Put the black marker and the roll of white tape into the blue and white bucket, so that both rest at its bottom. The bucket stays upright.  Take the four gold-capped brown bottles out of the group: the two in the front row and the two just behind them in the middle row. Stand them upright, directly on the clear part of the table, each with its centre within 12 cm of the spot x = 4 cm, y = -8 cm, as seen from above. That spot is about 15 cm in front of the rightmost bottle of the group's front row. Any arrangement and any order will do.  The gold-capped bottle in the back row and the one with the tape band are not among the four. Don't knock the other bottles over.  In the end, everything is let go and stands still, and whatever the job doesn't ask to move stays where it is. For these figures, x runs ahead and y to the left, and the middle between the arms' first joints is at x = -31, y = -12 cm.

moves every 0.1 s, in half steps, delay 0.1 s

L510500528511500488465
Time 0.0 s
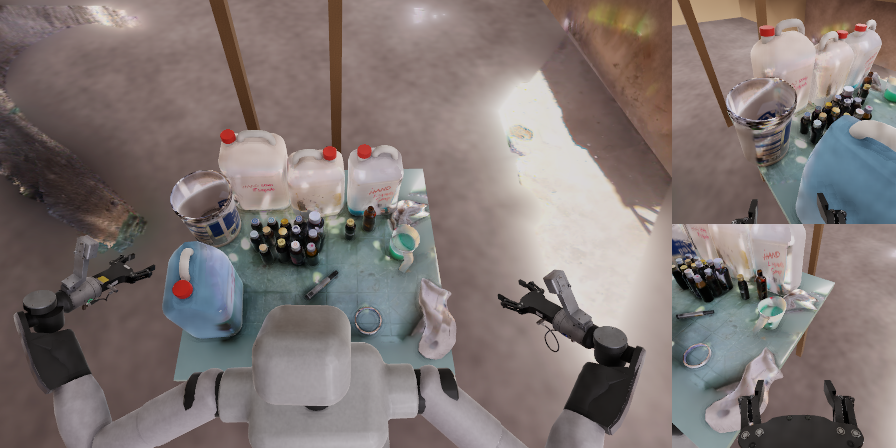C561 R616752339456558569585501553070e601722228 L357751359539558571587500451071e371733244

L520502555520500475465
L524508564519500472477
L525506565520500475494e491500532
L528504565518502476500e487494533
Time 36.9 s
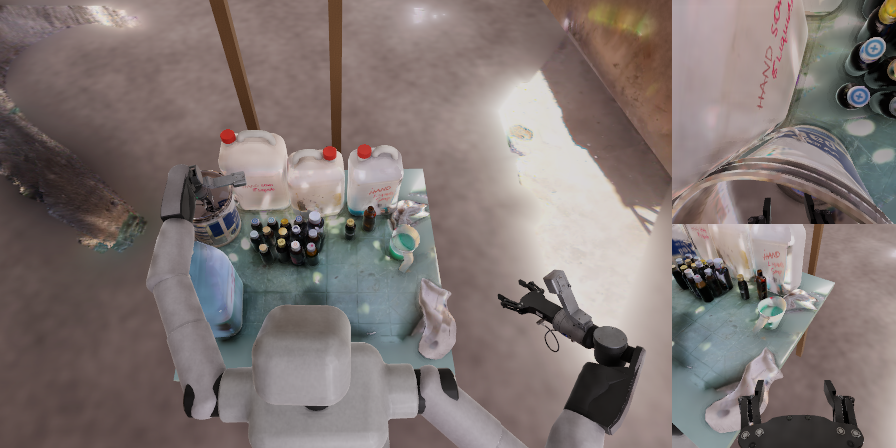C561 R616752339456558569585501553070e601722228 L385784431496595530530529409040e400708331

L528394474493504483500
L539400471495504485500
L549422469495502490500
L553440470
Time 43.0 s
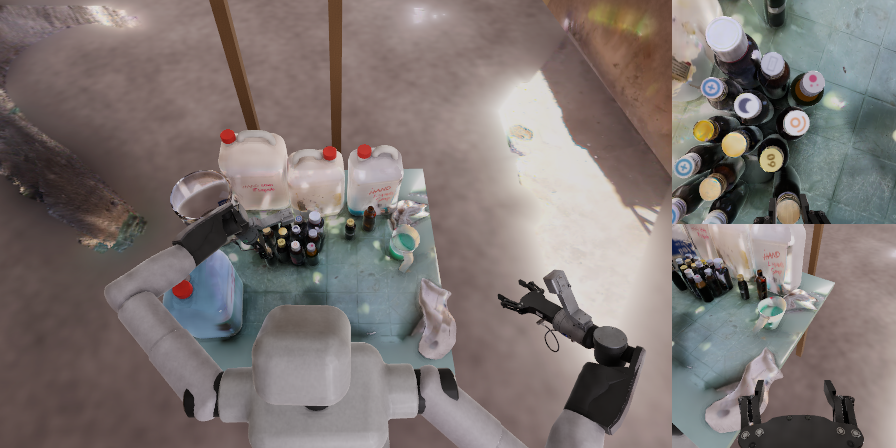C561 R616752339456558569585501553070e601722228 L439798387520598509537501407028e382707318

L555498450
L555498450
L555498450
L555498450
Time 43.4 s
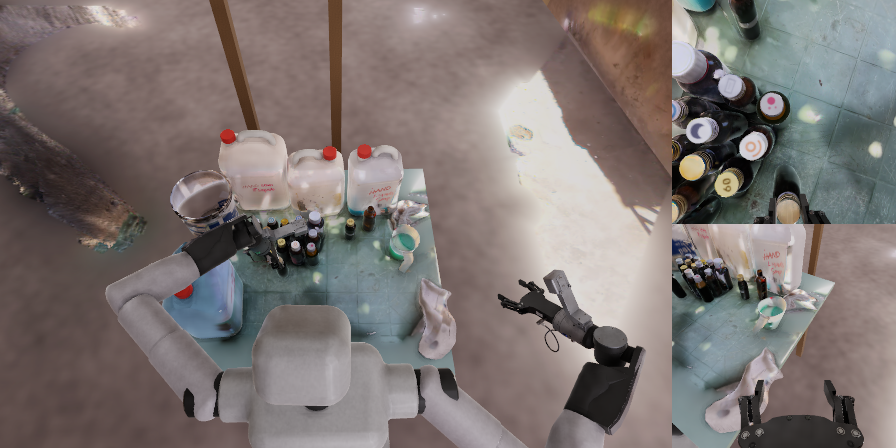C561 R616752339456558569585501553070e601722228 L449798378520598509538501407027e382709317

L556498448
L558498450
L559500448
L556500451
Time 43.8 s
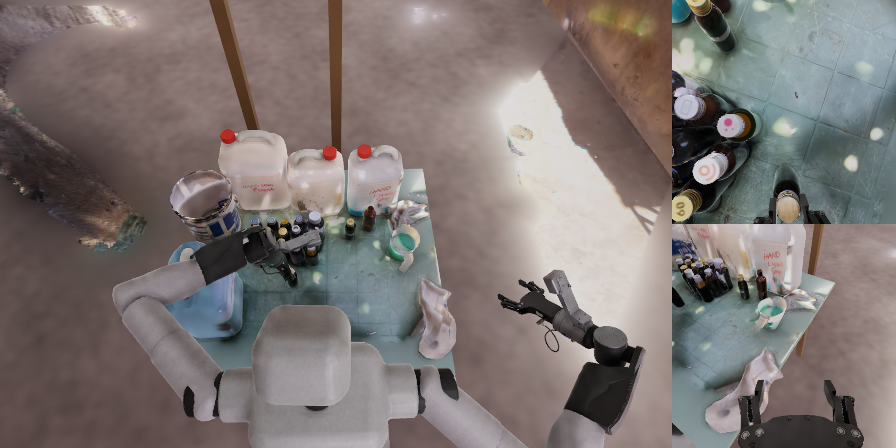C561 R616752339456558569585501553070e601722228 L460798368520598509538501407027e382713318

L536500468e509498511
L532498472e511488512
L525496477
L531498471
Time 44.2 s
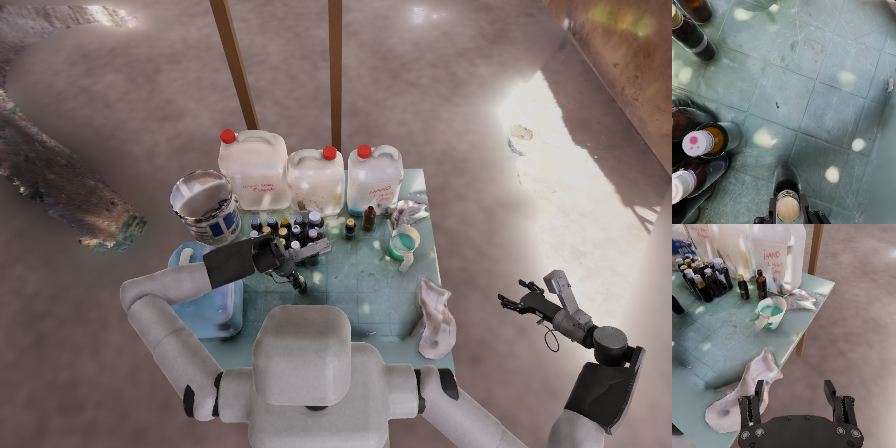C561 R616752339456558569585501553070e601722228 L467798361520598509538500407027e384715319

L523498480
L518504486e509480511
L515506489e511472515
L508506491
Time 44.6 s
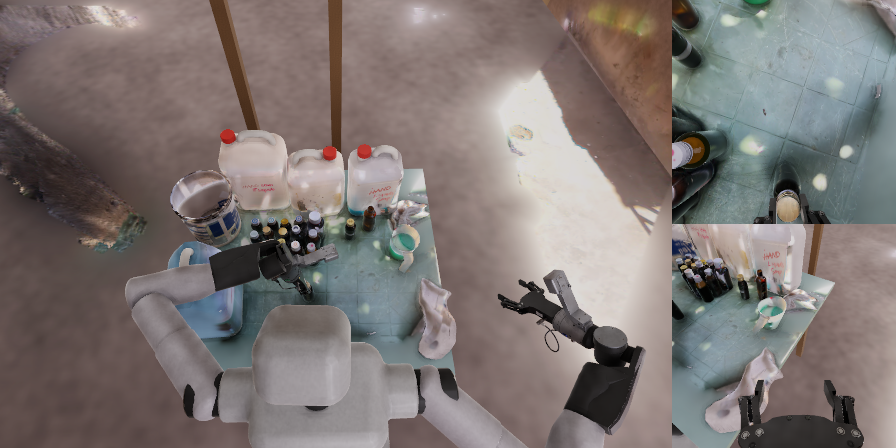C561 R616752339456558569585501553070e601722228 L472799357521597508538499407027e386716321

L509504492
L509504492
L507508492e509468511
L505510497e511460512
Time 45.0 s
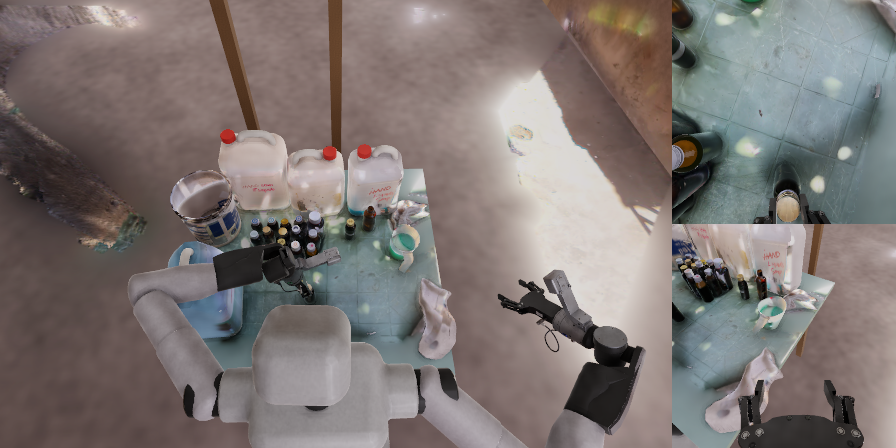C561 R616752339456558569585501553070e601722228 L474800355521597508537500407027e388714322

L497510503
L497508503
L497508500
L496508499e505484504
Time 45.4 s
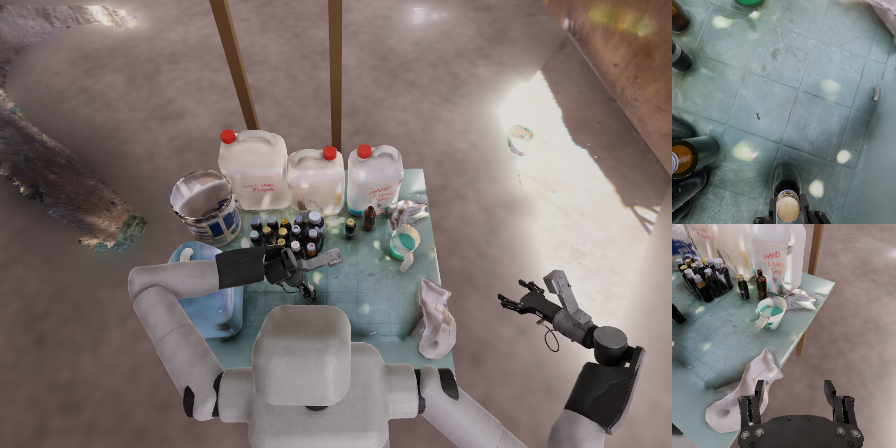C561 R616752339456558569585501553070e601722228 L475801356521597509537500407027e389710324

L494508498e505484504
L500500500500500500490
L500500500
hold
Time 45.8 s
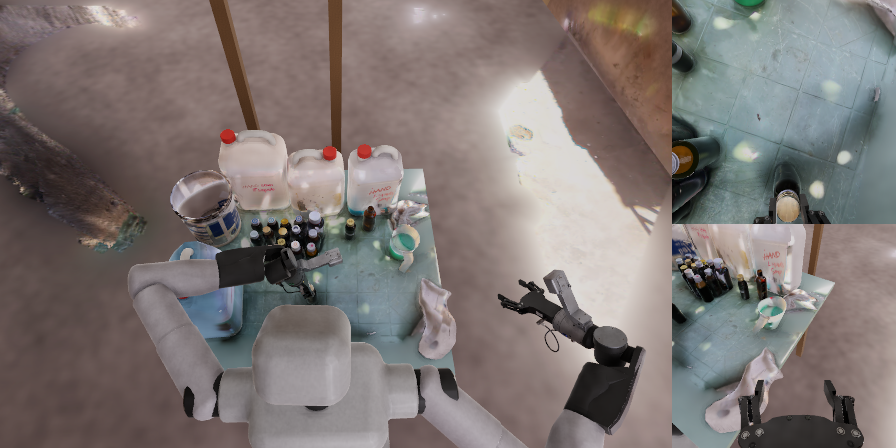C561 R616752339456558569585501553070e601722228 L475801356521597509537500407027e390708325

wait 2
L500502500500500500514
L500502500500500500514
L498500499500500500512
hold
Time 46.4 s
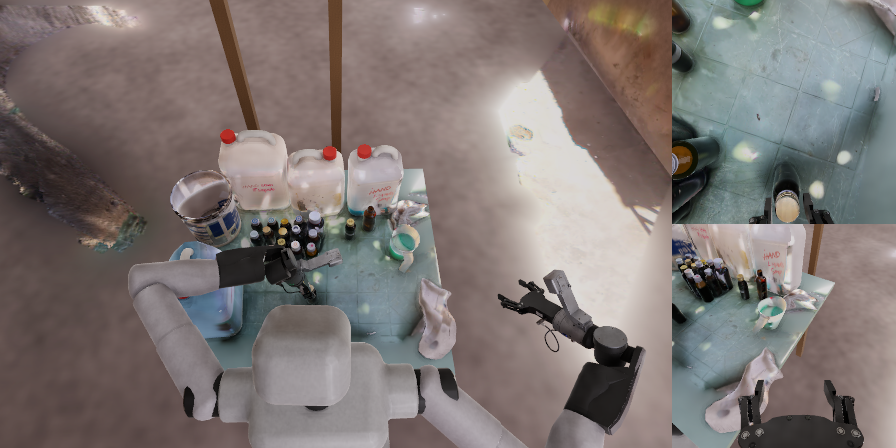C561 R616752339456558569585501553070e601722228 L475801356521597509537500407038e390708325

hold
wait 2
L499470502
L499442502
L489440528501494498500
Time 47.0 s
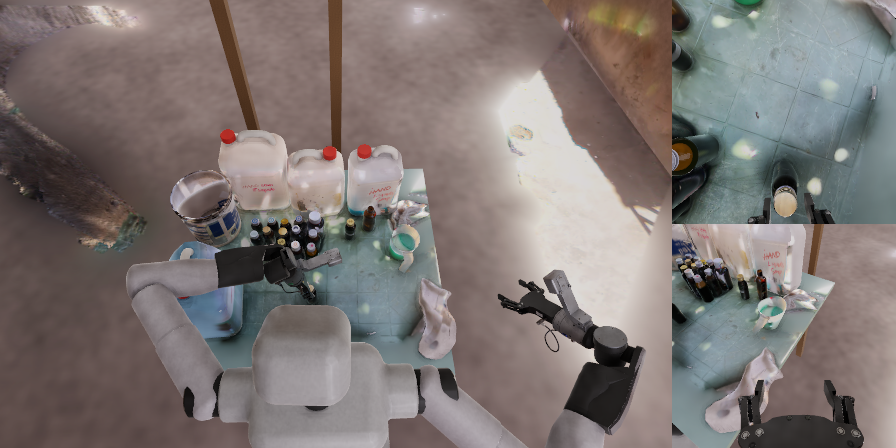C561 R616752339456558569585501553070e601722228 L474798355521597508537500407040e389706324

L475454547503490500500e494452492
L464478559503486500500e498456493
L460492563503486500500
L458502559502484501500
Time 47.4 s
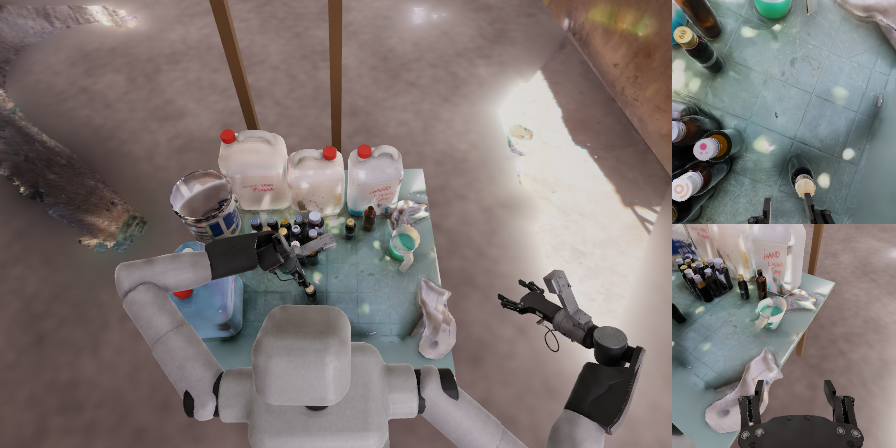C561 R616752339456558569585501553070e601722228 L470791363522597510543500410040e388699323

L458500559502484501500
L463500558500486500500e506480502
L461500559500486500500e510478504
L460500561500486503500
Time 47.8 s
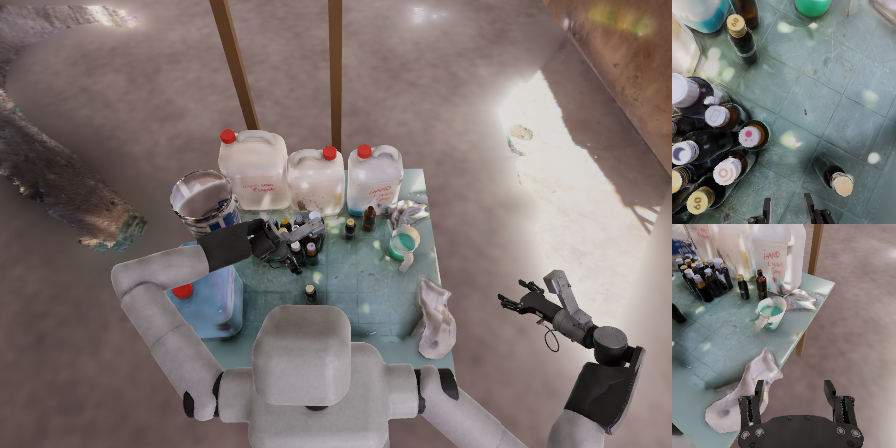C561 R616752339456558569585501553070e601722228 L462791374521597512552500414040e388697322

L460500561502486501500
L463500560502486501500
L466502553499488502500
L478502534499492502500
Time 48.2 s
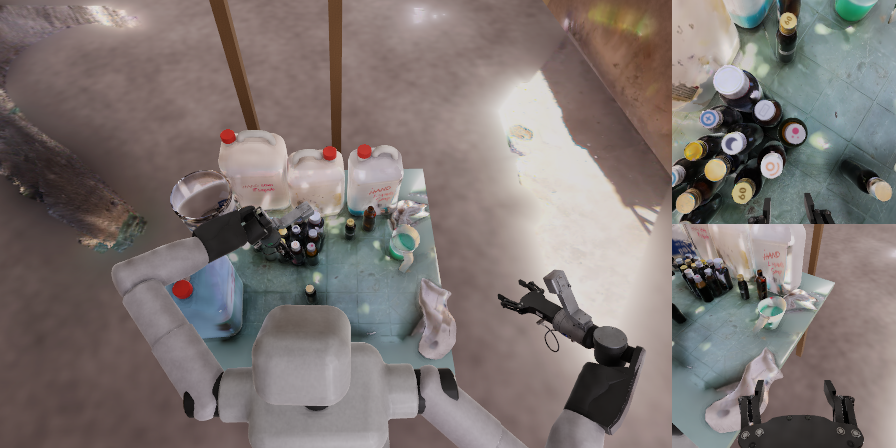C561 R616752339456558569585501553070e601722228 L455791386519597514559500419040e390696323

L481502528500494500500
L482504527500494500500e516484509
L482504527499494502500e518482510
L484498524500496503500
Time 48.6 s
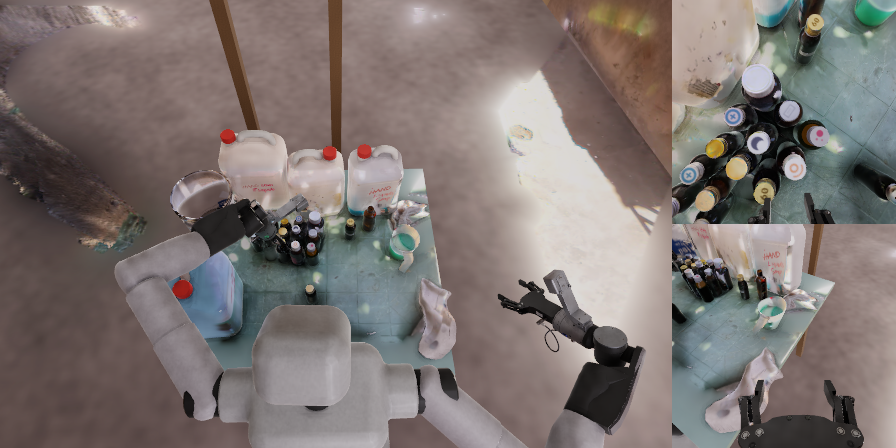C561 R616752339456558569585501553070e601722228 L451792392518597514563499422040e392695325

L491498516
L492500512500496500500
L492500512
L492500512e513488506
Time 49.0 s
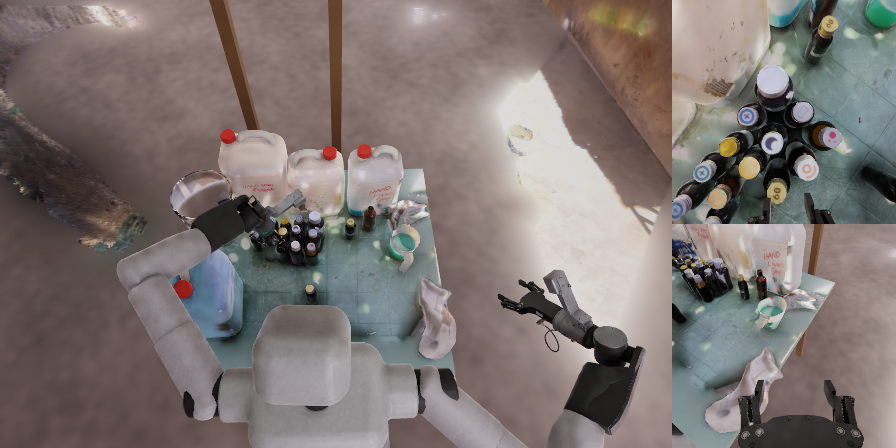C561 R616752339456558569585501553070e601722228 L449791395517597515565500424040e394694326

L492502512499498502500e515486508
L490498515
L492498515500496500500
L495500509
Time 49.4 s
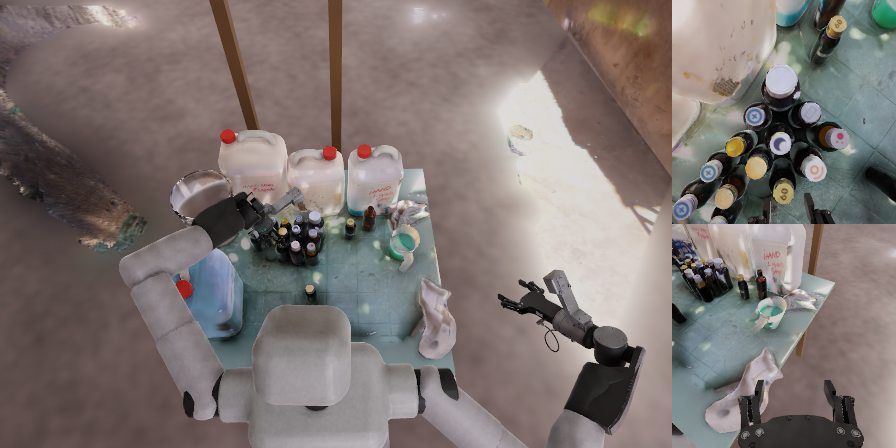C561 R616752339456558569585501553070e601722228 L448791397517598514566499425040e395692327

hold
hold
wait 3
L500514500
L501526498
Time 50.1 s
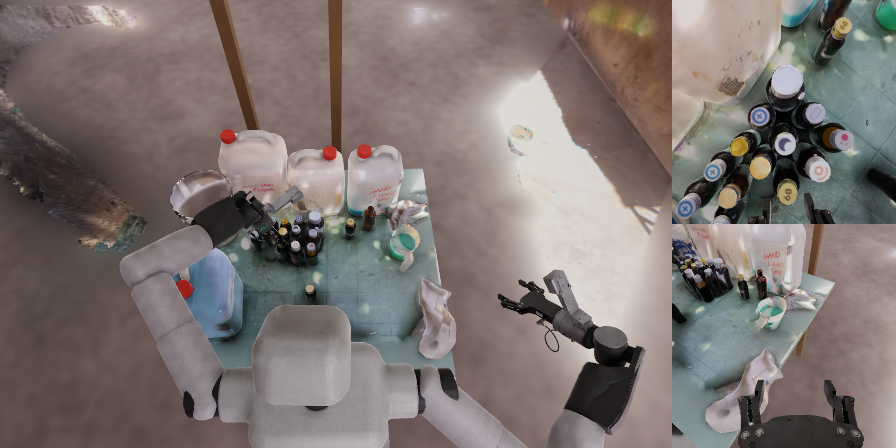C561 R616752339456558569585501553070e601722228 L447792398517597515566500425040e396693327

L501528498
L501524498
L498520499
L498516499
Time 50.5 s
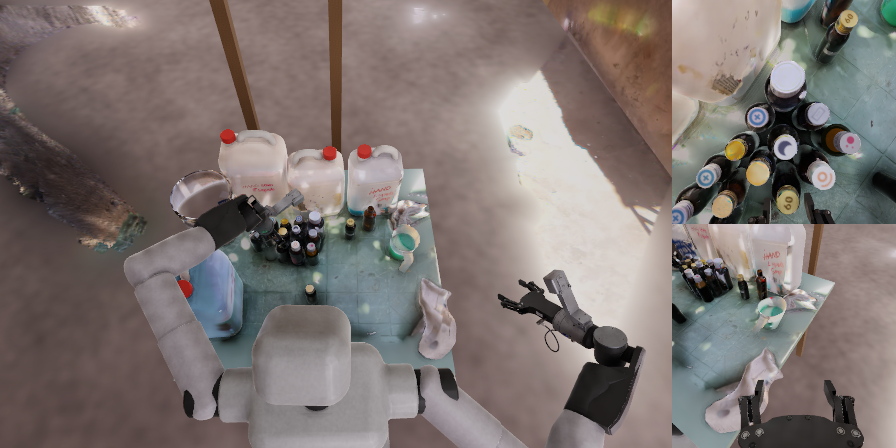C561 R616752339456558569585501553070e601722228 L448796398517597514566499425040e396695328

L498514499
L500514500
L500514500
L497514500
